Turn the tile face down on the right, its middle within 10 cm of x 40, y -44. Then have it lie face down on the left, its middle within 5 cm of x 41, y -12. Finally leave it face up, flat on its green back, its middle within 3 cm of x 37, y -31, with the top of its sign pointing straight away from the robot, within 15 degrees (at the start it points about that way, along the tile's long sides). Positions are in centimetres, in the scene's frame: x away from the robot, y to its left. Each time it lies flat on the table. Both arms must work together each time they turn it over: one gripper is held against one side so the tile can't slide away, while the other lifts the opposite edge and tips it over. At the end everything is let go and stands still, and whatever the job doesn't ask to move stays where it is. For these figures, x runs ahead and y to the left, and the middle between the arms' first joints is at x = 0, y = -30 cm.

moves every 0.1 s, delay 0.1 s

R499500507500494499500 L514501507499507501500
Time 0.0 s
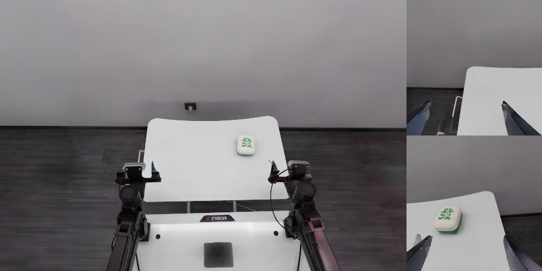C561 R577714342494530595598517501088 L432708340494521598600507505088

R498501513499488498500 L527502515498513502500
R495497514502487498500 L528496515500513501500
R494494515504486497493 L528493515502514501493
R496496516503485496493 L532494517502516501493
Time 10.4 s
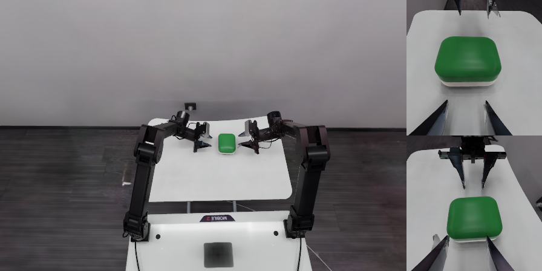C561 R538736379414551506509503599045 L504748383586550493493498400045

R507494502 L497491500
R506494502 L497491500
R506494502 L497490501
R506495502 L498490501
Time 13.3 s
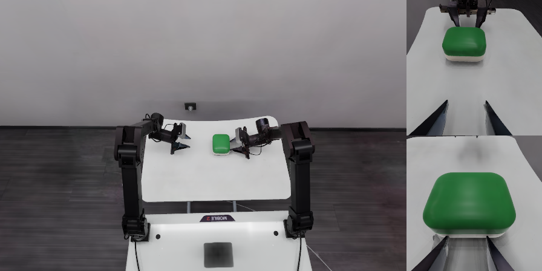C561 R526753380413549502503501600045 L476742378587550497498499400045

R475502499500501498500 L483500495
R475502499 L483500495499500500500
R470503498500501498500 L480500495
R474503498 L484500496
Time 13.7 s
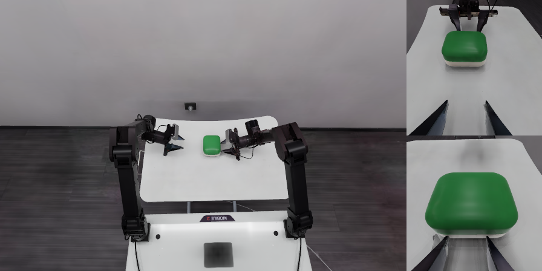C561 R515753378413550501502501600045 L468742377587550498499499400045

R472503497 L483501496500499500500
R470505497499501498500 L480502495
R475505497 L483502495
R473505497 L482501495499499500500
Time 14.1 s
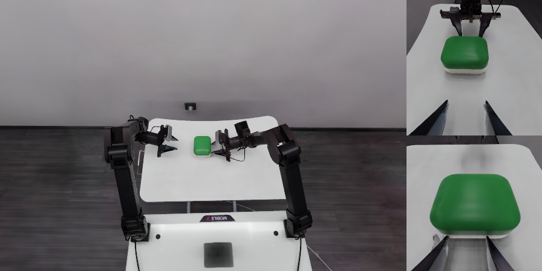C561 R503752375413550500500501600045 L461741376587549500500500400045

R470506498500501499500 L480502494
R474506498 L483503495
R472505497 L482504494
R469505498 L480504492498500501500
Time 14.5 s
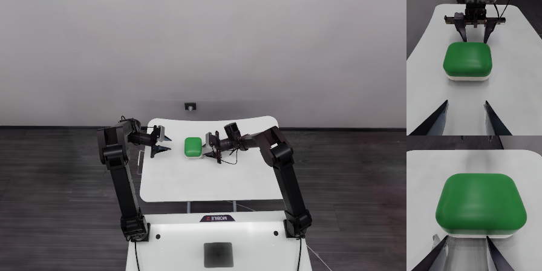C561 R492753373413549498499501600045 L454740375588548502502501400045

R475504499 L482505493
R472504497500501499500 L480505493497500501500
R469505499 L477505492497500501500
R479505500 L483505492497500501500
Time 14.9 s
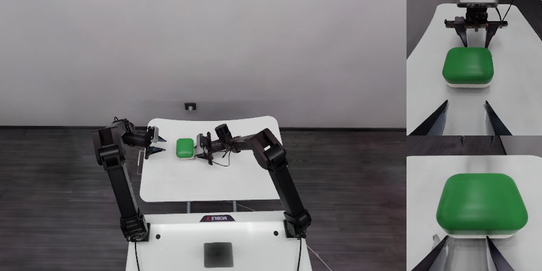C561 R481753371413550498499501600044 L447740373588548503503501400045

R486505499500501498500 L493505494498501501500
R490505502 L500505496498502501500
R503498506 L501505496497502501500
R513492507 L500505496497501502500
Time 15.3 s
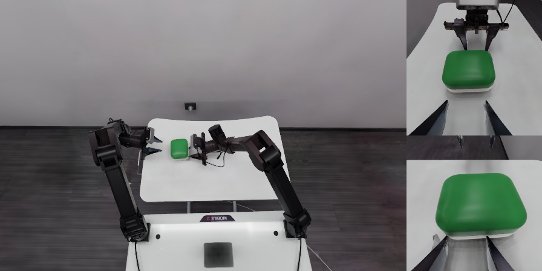C561 R476753370414550498498502600044 L444740373588548504504502400045

R513492507 L500506495497501502500
R510488505 L500504497
R507488499 L500502499
R506487499
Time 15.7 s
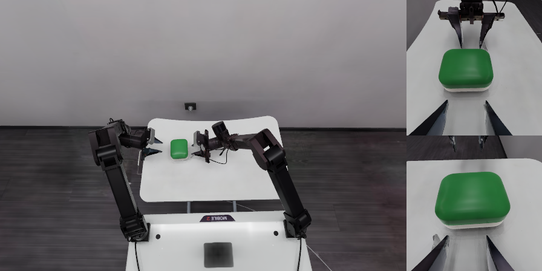C561 R480749373414551499500502600044 L444741372587549502503500400045

R506489501
R505493500
R505494500
R504494500
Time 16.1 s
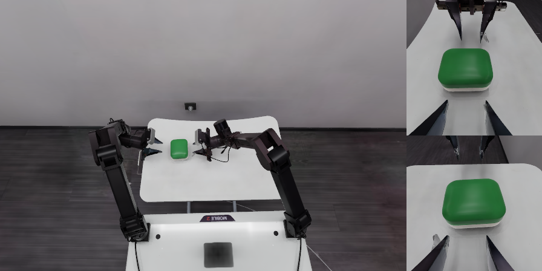C561 R482745373414551499500502600044 L444741372587549502503499400045

R504493500
R504494500
R503496500
R502499500
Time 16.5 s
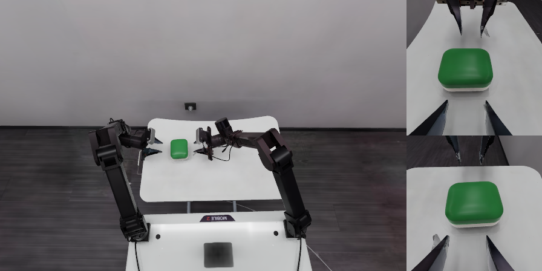C561 R483742373414551499500502600044 L444741372587549502503499400045

hold
hold
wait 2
R497502504501499500500 L504509501500499500500
R495505508501497500500 L507518503500497499500
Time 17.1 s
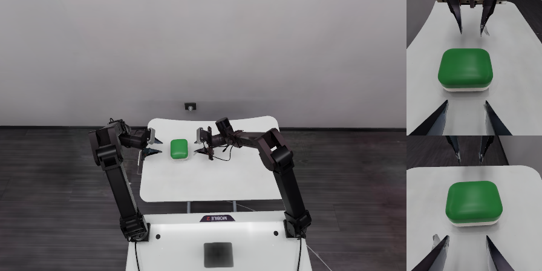C561 R483742373414551499500502600044 L444741372587549502503499400045

R493510507500496500500 L509524504500496499500
R493515502498496499500 L509522505501496499500
R489514500 L511518505502497499500
R485511498 L513515504
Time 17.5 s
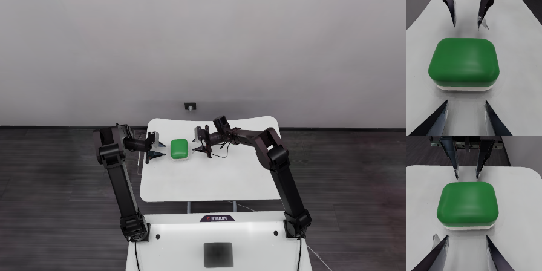C561 R480744376414551496495501600044 L447751372586550504506498400045

R481508498 L517504504
R480506500 L521495504
R487508501 L516486505
R495511501 L509480506502499498500
